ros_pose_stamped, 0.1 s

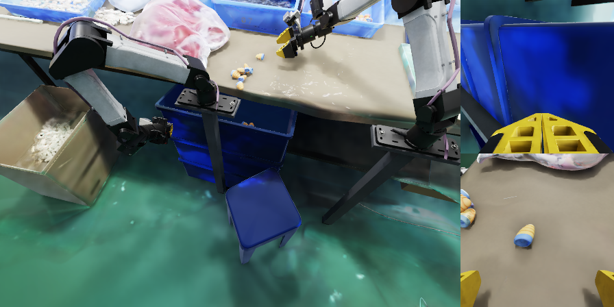R 354 135 46, -18 87 -45, 98 17 -6, 94. L -24 492 -152, 74 -1 -67, 67 0 74, 0. Camera -493 54 501, 53 20 -82, 31 -95 -3
right_pose: {position: {x: 0.3535, y: 0.1347, z: 0.0459}, orientation: {x: -0.562, y: -0.641, z: -0.318, w: 0.415}}
right_gripper: {position: 0.0940}
left_pose: {position: {x: -0.0235, y: 0.4924, z: -0.1521}, orientation: {x: 0.648, y: 0.644, z: 0.284, w: 0.290}}
left_gripper: {position: 0.0000}

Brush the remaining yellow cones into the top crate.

right_pose: {position: {x: 0.3504, y: 0.1411, z: 0.0630}, orientation: {x: -0.526, y: -0.649, z: -0.336, w: 0.436}}
right_gripper: {position: 0.0941}
left_pose: {position: {x: -0.0235, y: 0.4924, z: -0.1520}, orientation: {x: 0.648, y: 0.644, z: 0.284, w: 0.291}}
